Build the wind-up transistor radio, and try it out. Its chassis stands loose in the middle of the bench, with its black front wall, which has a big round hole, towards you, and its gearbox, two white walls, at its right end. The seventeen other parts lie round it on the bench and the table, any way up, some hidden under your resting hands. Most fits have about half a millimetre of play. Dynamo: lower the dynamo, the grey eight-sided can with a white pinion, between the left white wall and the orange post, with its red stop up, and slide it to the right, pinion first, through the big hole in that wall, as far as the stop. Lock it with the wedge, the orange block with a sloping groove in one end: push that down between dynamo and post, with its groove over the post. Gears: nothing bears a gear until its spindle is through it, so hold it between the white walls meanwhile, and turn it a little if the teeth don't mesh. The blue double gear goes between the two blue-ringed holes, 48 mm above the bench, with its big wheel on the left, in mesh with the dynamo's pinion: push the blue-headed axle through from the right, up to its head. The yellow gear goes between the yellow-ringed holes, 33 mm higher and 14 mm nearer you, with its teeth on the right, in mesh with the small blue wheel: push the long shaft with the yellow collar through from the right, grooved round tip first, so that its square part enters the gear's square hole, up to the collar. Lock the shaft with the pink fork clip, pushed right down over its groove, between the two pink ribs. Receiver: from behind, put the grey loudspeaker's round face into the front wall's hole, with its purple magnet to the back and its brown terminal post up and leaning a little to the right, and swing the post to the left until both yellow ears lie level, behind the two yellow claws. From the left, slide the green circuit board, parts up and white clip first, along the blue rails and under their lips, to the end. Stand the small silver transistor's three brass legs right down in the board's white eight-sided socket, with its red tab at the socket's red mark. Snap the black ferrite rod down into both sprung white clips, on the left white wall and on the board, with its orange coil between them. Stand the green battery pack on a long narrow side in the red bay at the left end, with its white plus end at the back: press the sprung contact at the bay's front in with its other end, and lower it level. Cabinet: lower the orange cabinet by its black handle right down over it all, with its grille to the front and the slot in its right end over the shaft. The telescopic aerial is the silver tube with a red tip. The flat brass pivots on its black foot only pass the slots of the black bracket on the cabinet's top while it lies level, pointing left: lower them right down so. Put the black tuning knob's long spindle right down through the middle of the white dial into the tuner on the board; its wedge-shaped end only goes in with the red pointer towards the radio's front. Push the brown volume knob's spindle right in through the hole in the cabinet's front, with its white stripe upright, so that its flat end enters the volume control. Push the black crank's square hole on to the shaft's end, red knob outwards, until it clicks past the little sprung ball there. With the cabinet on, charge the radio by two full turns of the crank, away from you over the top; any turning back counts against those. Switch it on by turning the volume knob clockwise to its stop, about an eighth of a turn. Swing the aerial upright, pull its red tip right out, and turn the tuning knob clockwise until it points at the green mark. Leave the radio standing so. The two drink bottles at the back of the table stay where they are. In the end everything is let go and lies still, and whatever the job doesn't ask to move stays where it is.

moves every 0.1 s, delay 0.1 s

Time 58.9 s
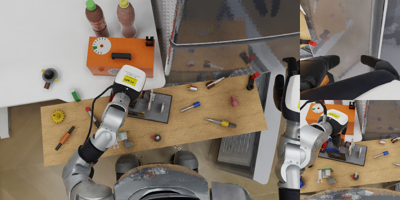C579 R595655302502560580497420560040e582650199 L491704300518598503526493596021e448673233

L501504500502497499490
L501502500
hold
hold
L500504499
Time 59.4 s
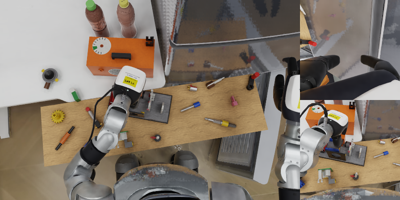C579 R595655302502560580497420560040e582650199 L491704300518598505524491597021e449674232

L500507499
L500507499
L501508499
L501509498
L501508498
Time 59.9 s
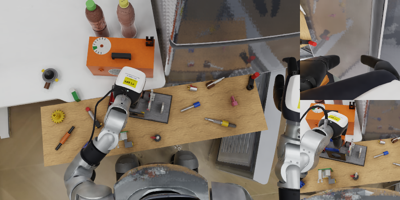C579 R595655302502560580497420560040e582650199 L491707300518598505523491597021e449674231

L501505498
L501502499
L501502499
L501502498
L501501499
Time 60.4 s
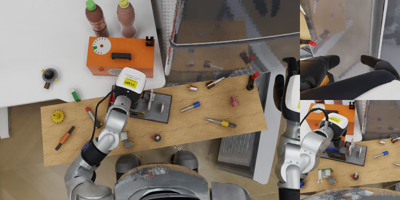C579 R595655302502560580497420560040e582650199 L491708300518598505523491597021e449674231

hold
hold
L500503500
L500506500
L500508500
L500509500
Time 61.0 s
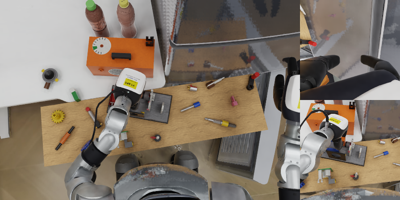C579 R595655302502560580497420560040e582650199 L491710300519598505523491597021e449675230

L500506500
L500503500
hold
hold
L500503500
L500505500
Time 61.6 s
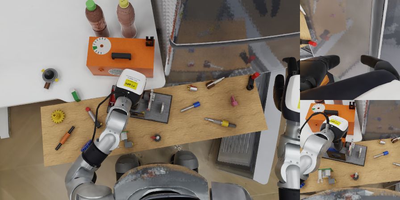C579 R595655302502560580497420560040e582650199 L491711300519598505523491597021e449675229

L500507499500501500490
L500507500
L500505500
L500503500
L500502500
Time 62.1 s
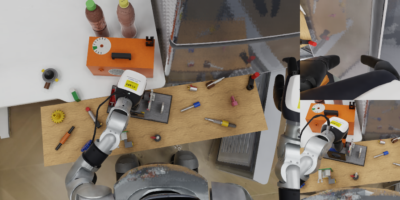C579 R595655302502560580497420560040e582650199 L491713300518598505524490596021e450675229

L499502500
L499502500
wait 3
L499503498499500500490
L499504497498500500490
L499506496
L499507495497501501490
L499506495497501501490
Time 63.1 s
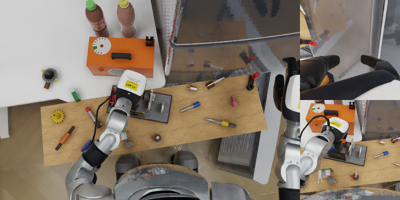C579 R595655302502560580497420560040e582650199 L491714300519598505525490596021e449675229

L499506495497500501490
L499506495497500501490
L499506495497500501490
L499506495497500501490
L499505495
L499506495
L499506495
L499505496
L498504499
L498503502499500500490
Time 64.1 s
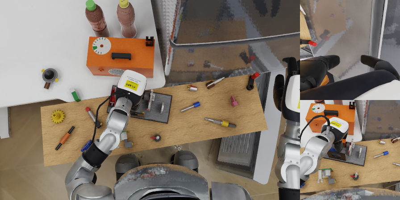C579 R595655302502560580497420560040e582650199 L491714300518598505525491596021e449675229

L497502504
L497501506
L496500508500500499490
L495499509
L494499508
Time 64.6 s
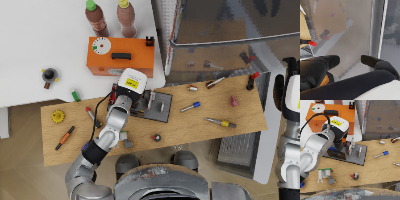C579 R595655302502560580497420560040e582650199 L492714301519598504527491596021e449674231

L494499506
L494499505
L494499504501497500490
L494499504502497500490
L494499504
L494499504
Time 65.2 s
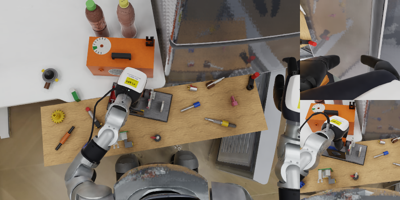C579 R595655302502560580497420560040e582650199 L492714302520598504527491596021e449674231

L494499504
L494499504
L497500503501499500490
L499500501500500500490
L501501499
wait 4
L500500501500500500524
L501500501500501500524
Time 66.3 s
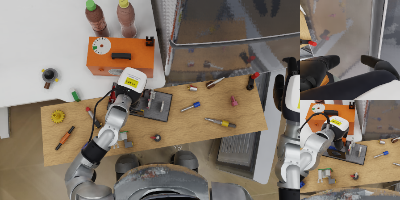C579 R595655302502560580497420560040e582650199 L492714302519598504527491596021e449674231

L501500501500500500518
L502497503501500499506
L501496503
L502496503
L502496503
